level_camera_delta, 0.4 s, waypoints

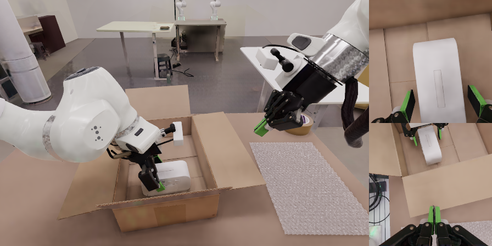R 180 280 363, -50 87 5, 10 0 99, 0. L -76 448 362, 34 94 6, 16 0 -99, 84. Camera 501, -1 58 81, 100 1 0

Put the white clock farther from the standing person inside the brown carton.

R500500500500500500501 L440421518502513504500
